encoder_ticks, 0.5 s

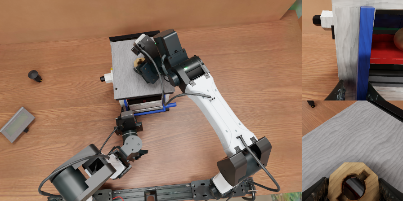R joints 23 102 101 -46 -18 -14, 420 -5 287, 47 54 -70, 72 -69 -5, 46. L joints -52 105 21 74 -56 -10, 319 73 127, 99 9 -12, 9 -100 2, 22. Camera 54 -9 947, 34 -2 -94, -9 -100 -1
2313,3207,3198,1520,1840,1892,46,1460,3248,2286,2891,1406,1935,22

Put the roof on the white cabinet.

2313,3184,3175,1530,1794,1867,0,1460,3252,2298,2888,1410,1942,22
